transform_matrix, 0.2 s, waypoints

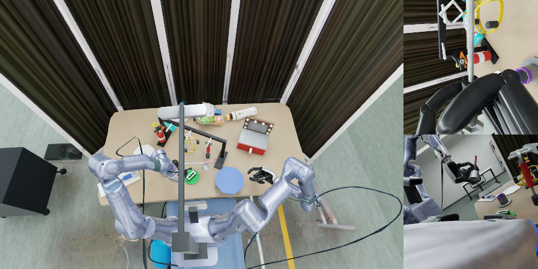R 240 -299 209, 8 99 6, 85 -4 -53, 36, tips -11 91 131, -25 116 151, -27 73 96, -43 81 86, -57 79 69. L 315 78 258, 87 20 -45, -46 0 -89, 20, tips 18 88 119, 43 104 141, 37 72 85, 53 78 76, 67 77 62. Camera -114 -38 1331, 48 -2 -88, -6 -100 -1
right matrix: 0.526 0.846 0.085 0.240 -0.094 -0.041 0.995 -0.299 0.845 -0.531 0.058 0.209; gripper: 0.036; thumb: -0.011 0.091 0.131; index: -0.025 0.116 0.151; middle: -0.027 0.073 0.096; ring: -0.043 0.081 0.086; little: -0.057 0.079 0.069
left matrix: 0.176 -0.464 0.868 0.315 -0.980 -0.002 0.198 0.078 -0.090 -0.886 -0.455 0.258; gripper: 0.020; thumb: 0.018 0.088 0.119; index: 0.043 0.104 0.141; middle: 0.037 0.072 0.085; ring: 0.053 0.078 0.076; little: 0.067 0.077 0.062

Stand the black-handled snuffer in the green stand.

right matrix: 0.408 0.913 0.009 0.250 -0.040 0.008 0.999 -0.288 0.912 -0.408 0.040 0.222; gripper: 0.044; thumb: -0.011 0.092 0.131
left matrix: 0.087 -0.510 0.856 0.316 -0.996 -0.035 0.080 0.064 -0.011 -0.859 -0.511 0.264; gripper: 0.000
